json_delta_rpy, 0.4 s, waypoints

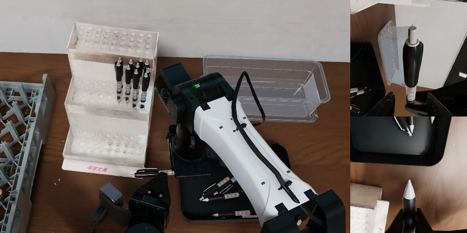R 331 -103 169, -2 0 -100, -100 -8 2, 9. L 306 -59 167, 92 -34 -17, 19 2 98, 28. Camera 2 -7 879, 53 -10 -84, -4 -100 9

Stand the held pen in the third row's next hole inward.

{"right": {"position": {"x": 0.1, "y": -0.9, "z": -2.1}, "rotation": {"roll": -0.2, "pitch": 0.2, "yaw": 0.0}, "grip": 0.00}, "left": {"position": {"x": 12.4, "y": -5.1, "z": -2.4}, "rotation": {"roll": -0.1, "pitch": -0.1, "yaw": -0.3}, "grip": 0.29}}
